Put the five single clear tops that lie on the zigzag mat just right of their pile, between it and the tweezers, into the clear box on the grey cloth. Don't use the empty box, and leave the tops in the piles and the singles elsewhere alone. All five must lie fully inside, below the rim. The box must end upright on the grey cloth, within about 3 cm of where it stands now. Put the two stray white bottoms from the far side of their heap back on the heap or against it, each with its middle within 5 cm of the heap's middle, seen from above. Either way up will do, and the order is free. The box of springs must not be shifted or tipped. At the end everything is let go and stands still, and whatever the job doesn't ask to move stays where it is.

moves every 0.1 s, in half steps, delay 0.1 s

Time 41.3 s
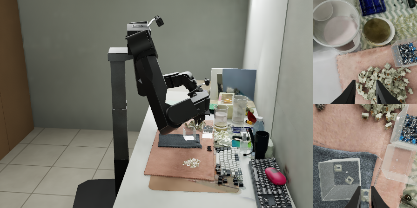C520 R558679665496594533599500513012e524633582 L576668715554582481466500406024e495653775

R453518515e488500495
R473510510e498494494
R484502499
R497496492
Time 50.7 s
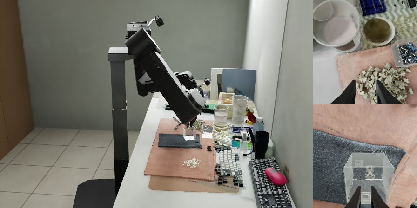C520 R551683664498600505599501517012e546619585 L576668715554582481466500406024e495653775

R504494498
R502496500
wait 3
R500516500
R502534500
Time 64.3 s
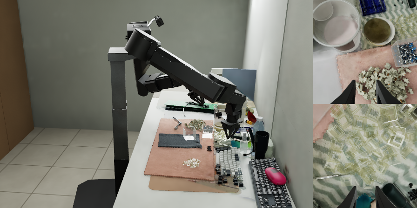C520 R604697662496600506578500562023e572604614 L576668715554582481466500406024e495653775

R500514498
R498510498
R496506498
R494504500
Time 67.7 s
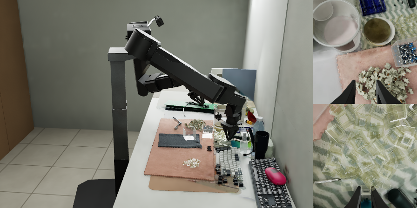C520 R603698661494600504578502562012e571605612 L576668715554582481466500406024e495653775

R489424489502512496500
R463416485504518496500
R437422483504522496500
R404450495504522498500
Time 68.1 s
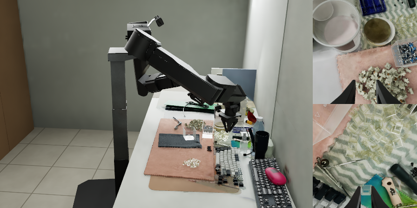C520 R599685659496600504586501551012e567604603 L576668715554582481466500406024e495653775

R389466504502520500500
R380478521502516500500
R376484527504516500500
R372488526504516502500
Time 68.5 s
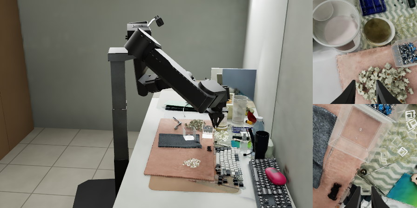C520 R578679660499600504595499530012e556609589 L576668715554582481466500406024e495653775

R372488522502518502500
R390490522504514500500
R402496521504512500500e477516488
R435504509502506500500e494500496
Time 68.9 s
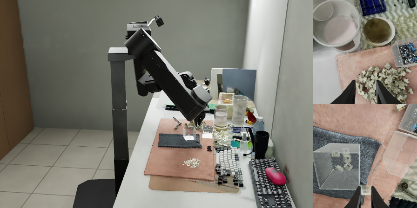C520 R559680663499600505599500516012e550615585 L576668715554582481466500406024e495653775

R456510501
R488504497
R494500496
R496496498
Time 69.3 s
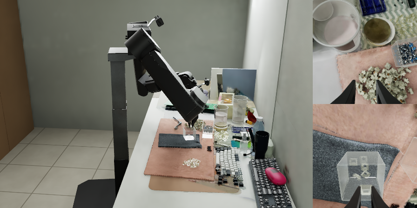C520 R553682664499600505599500516012e549616585 L576668715554582481466500406024e495653775

R496496496
R496496496
R496496496
R496496498
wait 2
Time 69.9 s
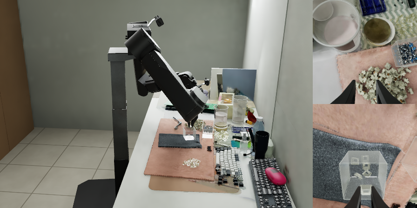C520 R552681664499600505599500516012e548616585 L576668715554582481466500406024e495653775

hold
hold
R500510498
R500522498
R496536496
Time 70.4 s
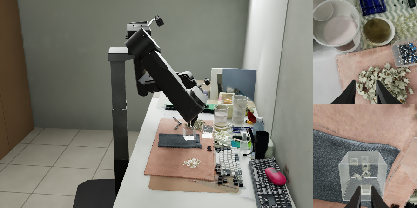C520 R552682664500600506599499517012e548616585 L576668715554582481466500406024e495653775

R498544494e505504510
R502542494e509500513
R509530493
R516514499498502498506
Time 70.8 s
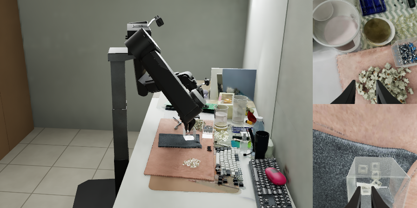C520 R549689663498600506599501517012e548617585 L576668715554582481466500406024e495653775

R514506501498502498506
R512504503498502498505
R512502503
R512502505
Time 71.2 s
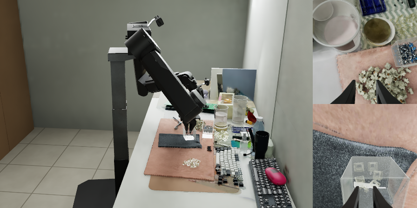C520 R550690663498600506599501516017e548617585 L576668715554582481466500406024e495653775

R512502505
R512484505
R512464503
R526436504504488500507
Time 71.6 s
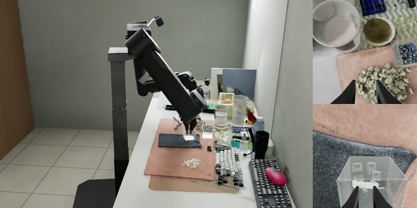C520 R550689662497600503599502516017e550615586 L576668715554582481466500406024e495653775

R538418505508474499507
R584438498508468497505e550422502
R613470486508468499500e551426512
R640498472500472496500
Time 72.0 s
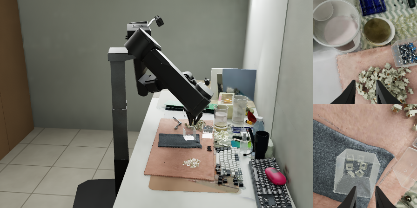C520 R558679664494599510593502537023e555608587 L576668715554582481466500406024e495653775

R640506476500472498500
R635506486502470500500
R642504485502472498500
R623524489502486498500
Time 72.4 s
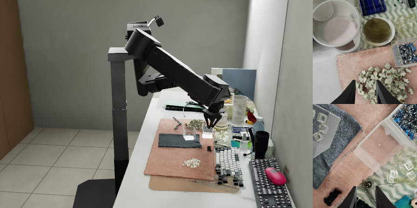C520 R584682659490599510577501564023e565600595 L576668715554582481466500406024e495653775

R604540498500498498500
R560550501
R534548501
R516538497
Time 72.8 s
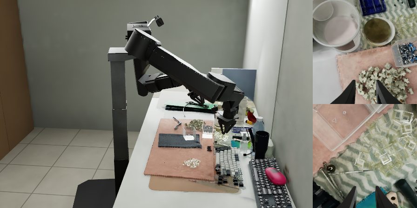C520 R598691660491599511576499566023e570601605 L576668715554582481466500406024e495653775

R504536496
R500520500
R494512502
R492506501
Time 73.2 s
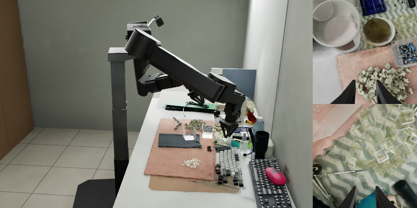C520 R600694659492599511576499565023e570602608 L576668715554582481466500406024e495653775

R494504502
R494504502
R494504502
R496504502
R496502502
hold
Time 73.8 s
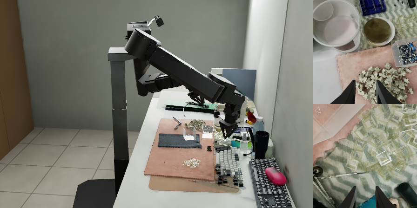C520 R599695659491599511576500565023e570602608 L576668715554582481466500406024e495653775

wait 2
R496506500
R492514499
R492520497
R496522496
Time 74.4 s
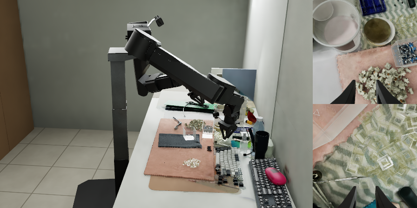C520 R598697660491599511576500565023e570603608 L576668715554582481466500406024e495653775

R502512498
hold
hold
hold
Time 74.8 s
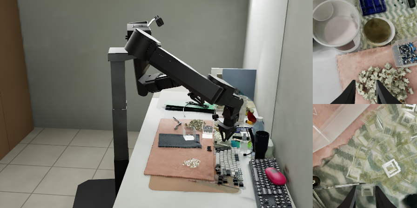C520 R598699659491599511576500564023e570604609 L576668715554582481466500406024e495653775

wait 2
R502498498500500500486
R502498498500500500486
R500498498500500500492
hold
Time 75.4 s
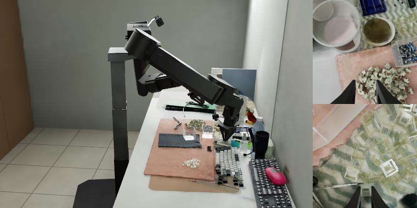C520 R598699660491599511576499564012e570604609 L576668715554582481466500406024e495653775

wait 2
R504492496
R506486494
R509472493
R507462492
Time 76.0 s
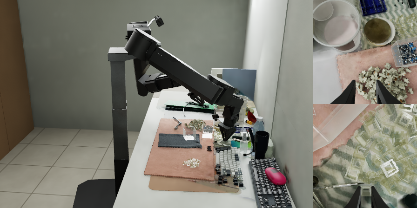C520 R598699659490599511576501565012e570604609 L576668715554582481466500406024e495653775

R504438498502506498500
R500418500504510496500
R479406508510520497500
R459402513510528497500
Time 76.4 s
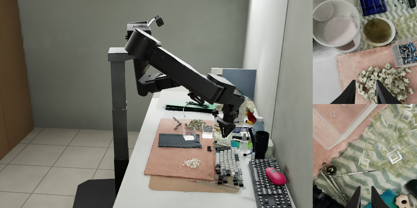C520 R596688657490599509582503557012e567602601 L576668715554582481466500406024e495653775

R427430515510526497500
R390468516510522501500
R370488522510520505500
R372484526508520503500
